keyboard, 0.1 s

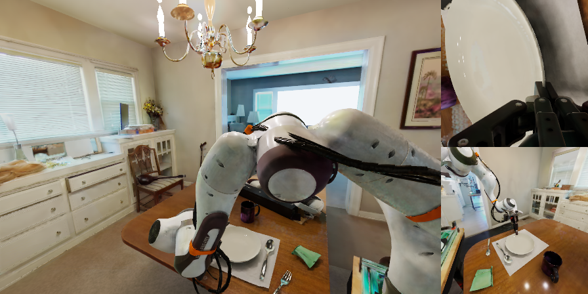R -16 598 640, 57 68 47, -53 74 -43, 4. Camera 627, 0 21 98, 100 1 0

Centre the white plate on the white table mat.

> x1
